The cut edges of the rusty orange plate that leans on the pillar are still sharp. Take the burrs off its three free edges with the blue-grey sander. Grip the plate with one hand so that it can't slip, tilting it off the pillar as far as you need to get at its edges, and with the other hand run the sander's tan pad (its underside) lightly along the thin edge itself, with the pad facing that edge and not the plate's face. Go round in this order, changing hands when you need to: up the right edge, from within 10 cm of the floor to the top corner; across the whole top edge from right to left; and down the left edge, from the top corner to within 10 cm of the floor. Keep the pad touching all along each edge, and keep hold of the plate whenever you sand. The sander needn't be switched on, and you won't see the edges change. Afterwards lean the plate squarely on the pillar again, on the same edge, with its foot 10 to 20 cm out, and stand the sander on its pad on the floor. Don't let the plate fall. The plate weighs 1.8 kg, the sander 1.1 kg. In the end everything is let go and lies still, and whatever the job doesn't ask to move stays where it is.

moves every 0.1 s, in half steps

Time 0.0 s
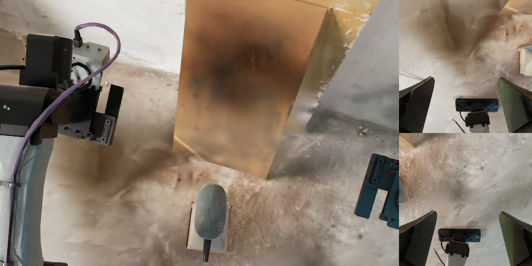C565 R581685298512588547596503471087 L448683339511587548595505471087

R475508500497500497500 L509492512501488489500
R450518498493500496500 L518486524505478478500
R418528494491498490500 L531472542507464461500
R404528487494502485500 L543458557512454448500
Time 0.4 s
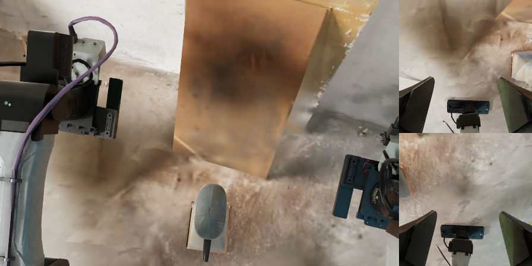C565 R570690299509590542597501477087 L450683341512586549598497481087

R390528482503502479500 L554440573513444431494
R385532484511504477500 L562430581513438420494
R381536487521504476500 L565418587510436411492
R383538493530506478500 L565412587509436405500
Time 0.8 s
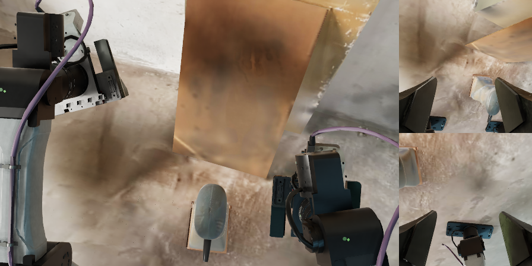C565 R546697295513589543599491490087 L457675352522578558593466511079

R384536498541508483500 L560406582507442405494
R383532503551508491500 L555402577505448406500
R390526505558510500500 L546402569505458412495
R397518509562512507500 L540408562502464419500
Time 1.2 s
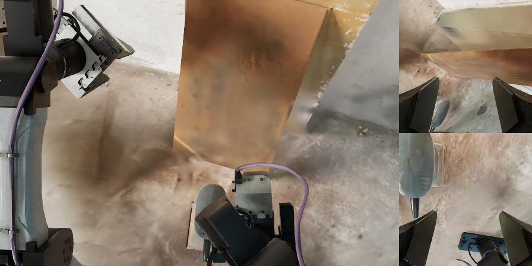C565 R524707291513580558599485498087 L463665363533567567566433534072

R411510514561516513500 L533416549503472431495
R420506516558518518500 L529422542503480439500
R436500516552518520500 L522434531504486451494
R444498516548518519500 L519442526504490460500
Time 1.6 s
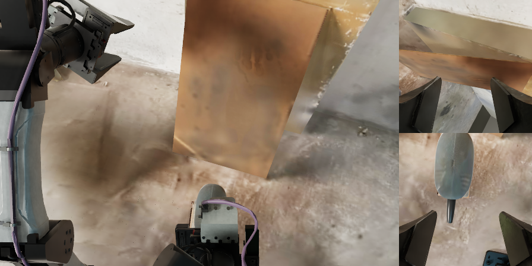C565 R509711290508566574600493496087 L467658368540559570543420543066

R460496514539516515500 L515456519505496472500
R470498514532514513500 L512464514507500480500
R489494513522512507500 L509470510507502488500
R500492515517512504500 L508474508508502490500
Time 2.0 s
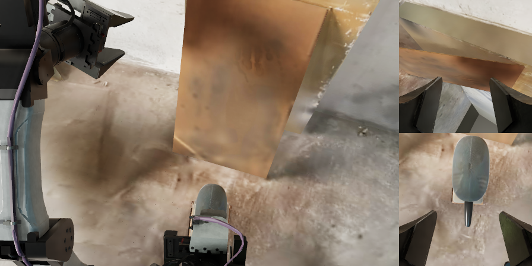C565 R503712290506558581600500493087 L467656369541557571536418545065

R505492513513510501500 L508476506508504492500
R507494511510508498500 L506478507508504492500
R508496508509506496500 L508478506509504494500
R510496508509506496500 L505478505507504494500
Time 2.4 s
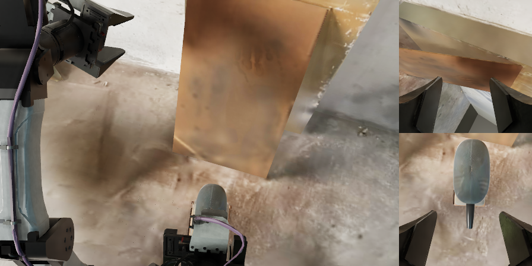C565 R503712291506557582600502491087 L468656369542556571535418544065

R510496506509504496500 L505480505507504494500
R510496506507504496500 L505480505507504494500
R510496506507504496500 L507482504507504494500
R510494506507504496500 L505482505507504494500
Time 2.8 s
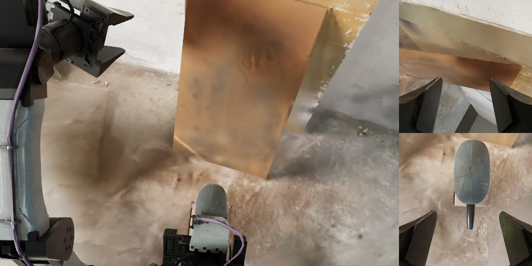C565 R503712291506557582600502491087 L468655369542556572535417544065

R510494506507504496500 L505482505507504494500
R510494506507504496500 L507482504507504494500
R510494506507504496500 L507482504507504494500
R512494505507504494500 L507482504507504494500
R512494505507504494500 L505482505507504494500
R512494505507504494500 L505482505507504494500
R512494505507504494500 L505484505507504494500
R512496505507504494500 L505484503505504495500
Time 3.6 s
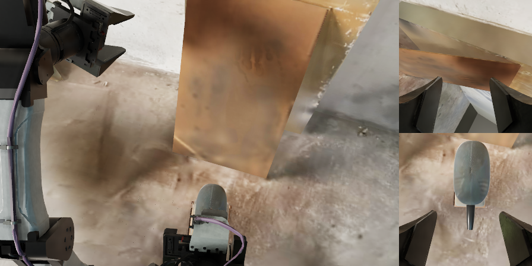C565 R503711291507556583600502491087 L468655370542555572535417543065

R509496504507504494500 L503486503505502495500
R507498502505504497500 L503486503505502497500
R506500500 L503486503505502497500
R506502500 L503488503505502497500
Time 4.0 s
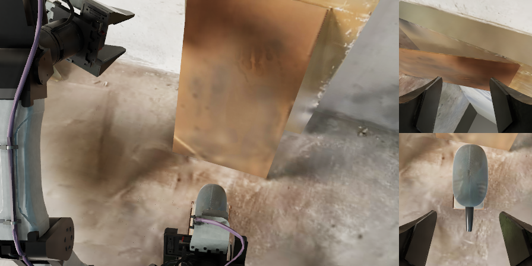C565 R504711291508554584599501490087 L468655370543555572534417543065

R506502500 L503486503505502497500
R506502499 L503486503505502497500
R506502499 L503488503505502497500
R510518508499500494500 L502494501501502498500
R515534517496500493500 L500500500500500500500
R512554530494498493500
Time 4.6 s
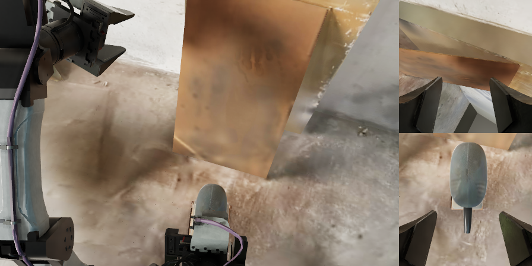C565 R505714292510555583599499489087 L468655370543555572534417543065

R505564538493496498500
R497566546496494501500
R491564554497492503500
R486554557499492504500
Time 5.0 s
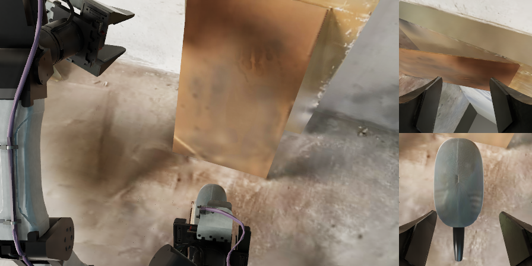C565 R508725299513556582599496488087 L468655370543555572534417543065

R484544558499492504500
R482532550501492506500
R483526546501492506500
R487520536501492506500
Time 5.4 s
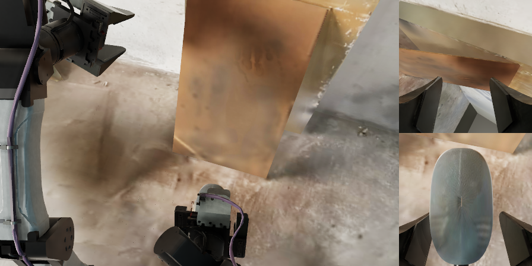C565 R508731306512556582599496488087 L468655370543555572534417543065

R487516530501492504500
R486504520503494505500
R485496512504498507500
R487496507503498505460
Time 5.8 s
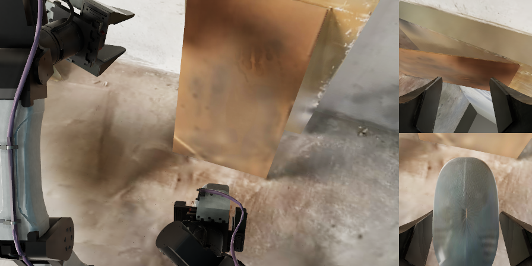C565 R507731309510555583599498489079 L468655370543555572534417543065

R491498506501498504460
R493498506501498504460
R495498505500500502460
R495498505500500502460
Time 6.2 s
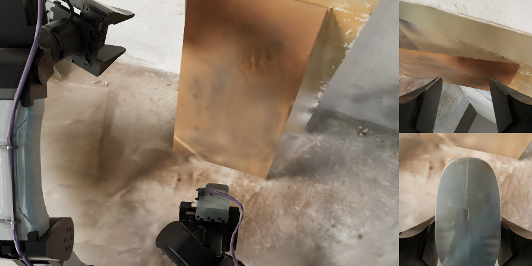C565 R507731309510555583599499489062 L468655370543555572534417543065

R495498505500500502460
R493446514511500510490 L508520498484504487500
R490392525521502517490 L515540494469506475500
R497348519529506526490 L524566496447508460500
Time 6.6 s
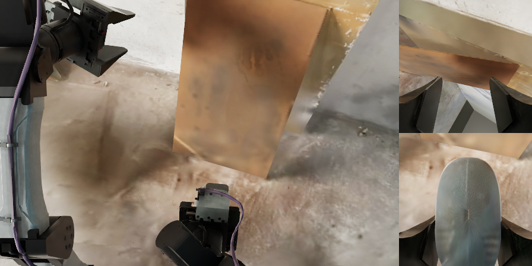C565 R507731308510556582599498490062 L469656370546556569530417547065

R502306516541510533490 L532590496430510452500
R530268519556522542490 L538602495415510441500
R551240528569536553490 L543604489407508435500
R578254538567544561490 L544588485402504432500
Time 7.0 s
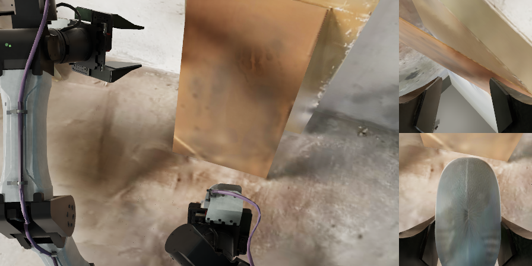C565 R511718305508553584599504488062 L473671372563564545513435575065

R602282538560548565490 L545574482402502430500
R625324545555550579490 L545562482400500430500
R627356544552544592490 L541558481398498433500
R608360545563532604490 L541554483400498439500
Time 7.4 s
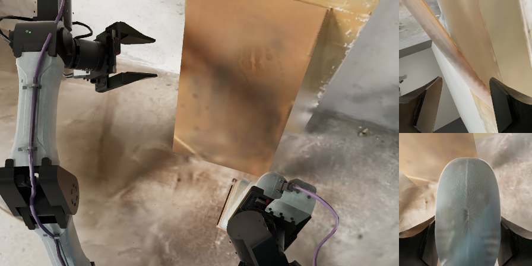C565 R535708308520550584588528462062 L478683373580557519498471596065

R586354548574520607490 L544552485401498443500
R569340553588510602490 L551554483410500453500
R558316560603504596490 L558554483420504462500
R564326575607502590490 L573536478442512473500
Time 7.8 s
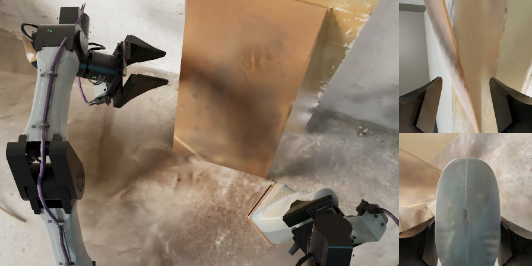C565 R556717305523558578557558441062 L484693373589545501496506600065

R575338584605500581490 L580516476460516479500
R569356594601488580490 L576498475473516484500
R560368600598476576490 L568484477480514486500
R539376604599458574490 L553484480483510488480
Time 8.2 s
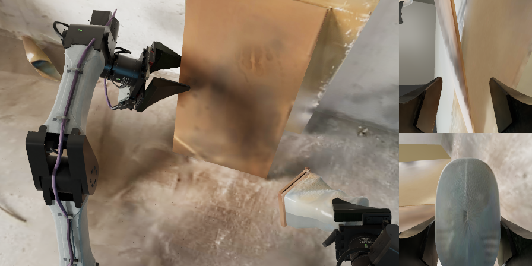C565 R574728309516559579512579439062 L496695371590542490505513599061

R528380604601446573490 L541492483481508488480
R525366607604436560490 L523496486481504490460
R529360606607428547490 L510496491486502493460
R530374594601428534490 L506492490486502493465
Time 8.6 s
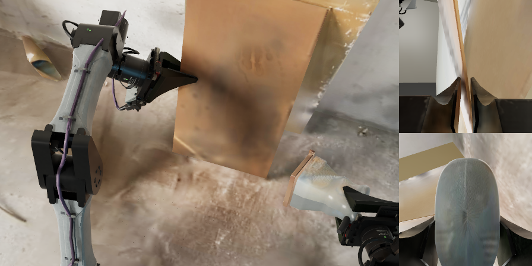C565 R579733319497548588487587452062 L498695370591541487507516599012

R525386582597426523490 L506492490486502493488
R515388568593426509490 L507490494492502494489
R506384556590430496490 L509490496494502493489
R493376537583436487490 L509490496494502493490
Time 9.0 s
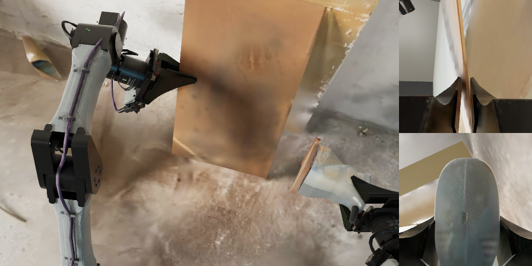C565 R585741328481531593477591465062 L498696370591540487506518598011

R482374519574442481490 L509490496496502493490
R467366506563450480490 L502540491488504511490
R461368502555456482490 L495588489481506530490
R465378501547462484490 L495586489481504530490
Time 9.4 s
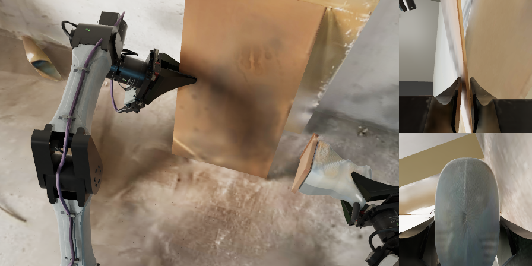C565 R584739330474521594481595474062 L498696370591540487506518598011

R471388499542466485490 L495582489480504528490
R475394498540468488490 L495582489480504526490
R474396496538468488490 L495582489482506527490
R474396496538468488490 L495582489480504528490
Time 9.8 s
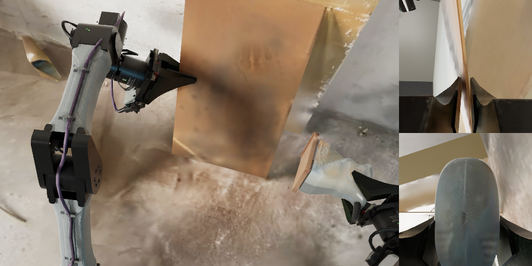C565 R584738330474519595482595476062 L498696370591540487506518598011

R472400497536468489490 L495582489480504528490
R474400496536468489490 L495582489480504528490
R474400496536468489490 L495582489480504528490
R463402493536464489490 L490600478474508529490
R454404491538460488490 L483618465467510533490
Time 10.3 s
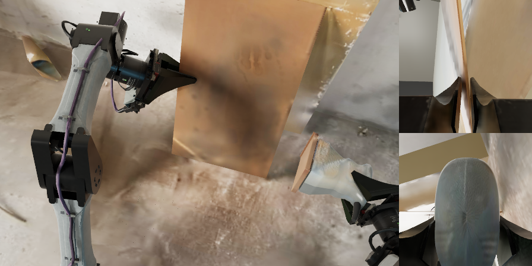C565 R584738330473519594482595476062 L498696370591540487506518598011

R445410487537458491490 L485610456471512532490
R438416483535456493490 L487602450474516529490
R437424479530456497490 L487594439481518532490
R438430476527458499490 L485588432487522532490
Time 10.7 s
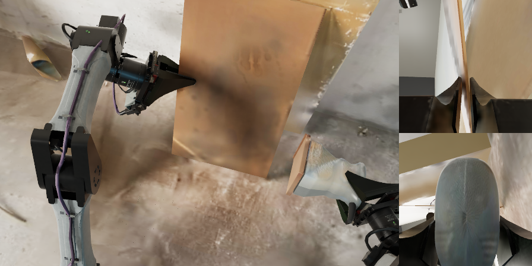C565 R580737330468517593484596477062 L497696368592536486508518598010

R443432477527462499490 L478588423492524533490
R447434476527462499490 L475590418496526534491
R450432480527464499490 L472594414499526535491
R452428481529462499490 L470594413501528535492
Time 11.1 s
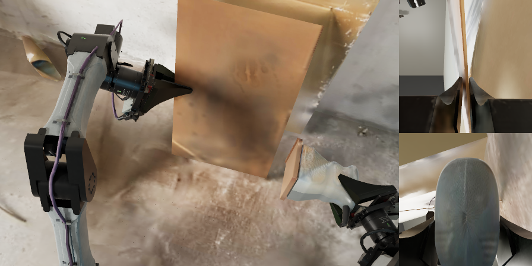C565 R576738328464517592482595475062 L496694362593534485513510599008

R452428483529462501490 L468594415503528534492
R450430482527462501490 L469598419503528534493
R450430480527462501490 L469598425503526534494
R450430480525462502490 L470598431503524534494
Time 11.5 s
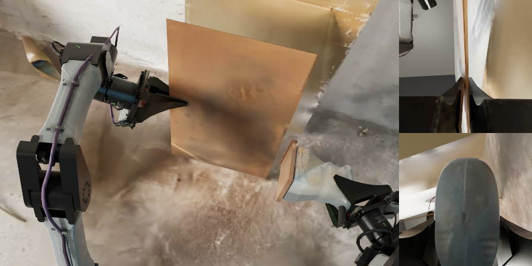C565 R573739328461517591482595475062 L493693354593533483518501598006

R451430479527462501490 L473598443499522535495
R451430479528462503490 L478598452497520536495
R451432477526462504490 L481598464493518537496
R451434477526462504490 L482598469491516537496
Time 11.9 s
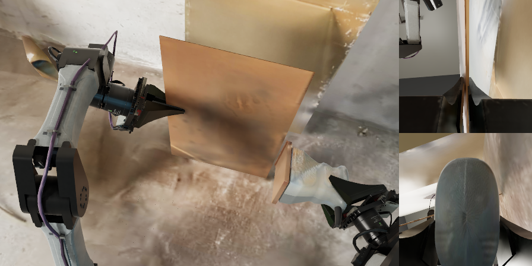C565 R571739328458516590481595475062 L492694350593532482520497598004

R451434477526462504490 L483598473491516537496
R453434477526462504490 L483598475489516540496
R456432480525466502490 L483598475489516540496
R461428485526468498490 L483598475489514540496
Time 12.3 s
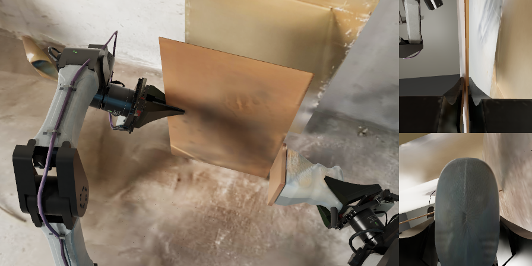C565 R568739327456515588480595474062 L492694350593532482520496598004

R463430485524468498490 L484598477489514540496
R465432484524468498490 L484598477489514540496
R463432483525468500490 L484598477489514540496
R463434483523468500490 L484598477489514540496
R463434483523468500490 L484598477489514540496
R463434483523468500490 L484598477489514540496
R463434483523468500490 L484598477489514540496
R463434483523468500490 L484598477489514540496
R463434483523468500490 L484598477489514540496
R463434483523468500490 L484598477489514540496
R463434483523468500490 L484598477489514540496
R463434483523468500490 L484598477489514540496
R460400487528466497490 L484598477489514540496
R455368493532464496490 L484598477489514540496
R454354489536464495490 L484598477489514540496
